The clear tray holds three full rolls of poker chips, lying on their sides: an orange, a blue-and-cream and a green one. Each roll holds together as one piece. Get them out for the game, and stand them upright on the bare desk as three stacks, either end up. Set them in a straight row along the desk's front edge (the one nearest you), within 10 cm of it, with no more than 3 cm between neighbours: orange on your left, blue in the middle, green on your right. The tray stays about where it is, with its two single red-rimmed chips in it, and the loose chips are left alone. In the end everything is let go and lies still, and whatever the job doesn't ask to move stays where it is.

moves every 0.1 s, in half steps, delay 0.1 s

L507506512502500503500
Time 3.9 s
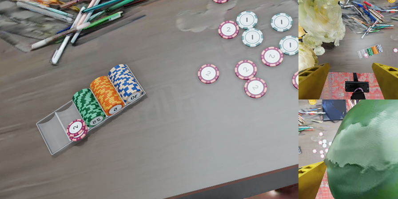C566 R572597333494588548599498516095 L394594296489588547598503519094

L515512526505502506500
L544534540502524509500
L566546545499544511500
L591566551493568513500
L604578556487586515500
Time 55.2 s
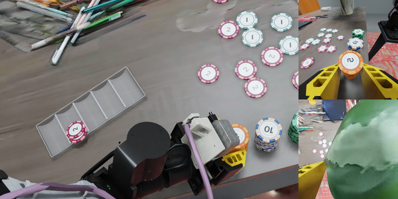C566 R572597333494588548599498516094 L500661291581544538541502409039

L494518495495500504519
L494518495495500504519
L494520492496502505514
L490530490492502509500
L489534489490502510500
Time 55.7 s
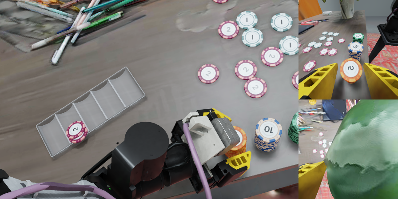C566 R572597333494588548599498516094 L501659292583541539541503409057

L490528487490502510500
L472534474485502517500
L454536460479504522500
L438518452477502528500
L429498454476502531500
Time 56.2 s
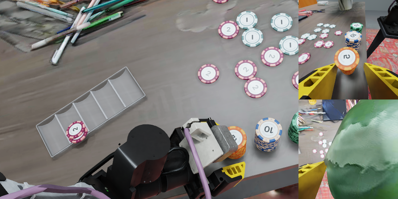C566 R572597333494588548599498516094 L498664289580549535540500408057

L436480464479500532500
L441484467479500534500
L460472478482500532500
L475452491488500527500
L495428509501498512500
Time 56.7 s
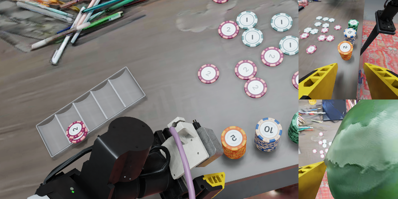C566 R572597333494588548599498516094 L490654284573563529539497408057

L509412521512498499500
L507442515509498498500
L502468509507498499500
L495488504
L494492502
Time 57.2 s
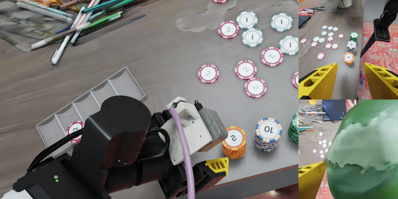C566 R572597333494588548599498516094 L491643286573561531539500408057

L495490504
L495488504
L496488505
L498490504
L500494503
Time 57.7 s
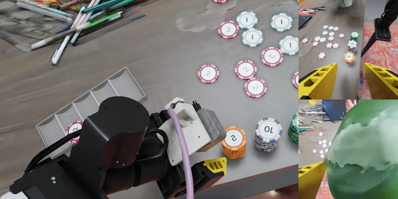C566 R572597333494588548599498516094 L491643286572562532540501408057

L501496502
L501496502
L501496502
L501496502
L503496500
L503496500
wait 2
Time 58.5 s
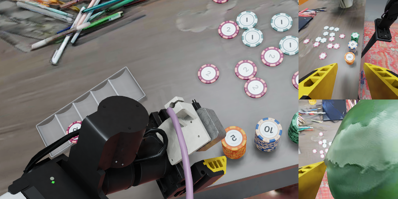C566 R572597333494588548599498516094 L491642287572561533540502408057

hold
hold
hold
hold
hold
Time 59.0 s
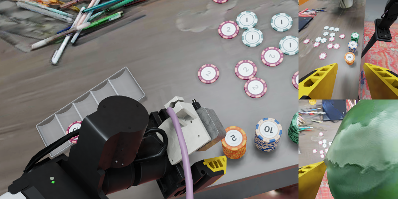C566 R572597333494588548599498516094 L491642287572561533540502408057

hold
hold
hold
hold
hold
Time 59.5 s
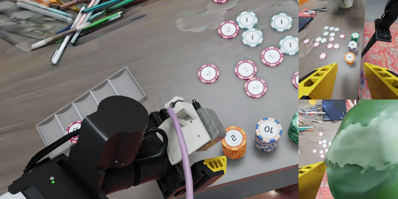C566 R572597333494588548599498516094 L491642287572561533540502408057

hold
hold
hold
hold
hold
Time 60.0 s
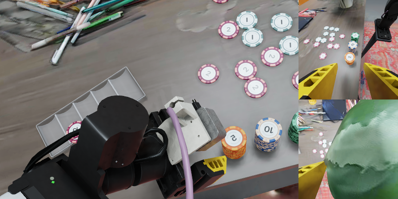C566 R572597333494588548599498516094 L491642287572561533540502408057

done
